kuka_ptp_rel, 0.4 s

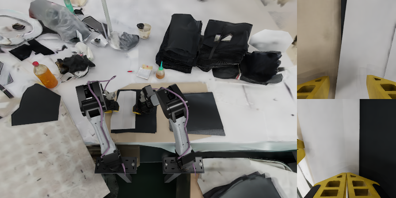R joints 24 127 63 -3 -38 35, 337 94 23, 2 68 -73, -3 -73 -68, 0. L joints 18 127 75 -47 19 21, 340 228 25, -4 -36 -93, -2 -93 37, 42. Camera -151 19 1009, 51 -1 -86, 0 -100 1

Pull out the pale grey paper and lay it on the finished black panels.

R: PTP_REL {A1 -0.06, A2 0.00, A3 0.07, A4 -0.23, A5 0.07, A6 -0.18}
L: PTP_REL {A1 -0.84, A2 -0.55, A3 -0.98, A4 0.83, A5 0.35, A6 -1.27}
L: GRIP(41.9)
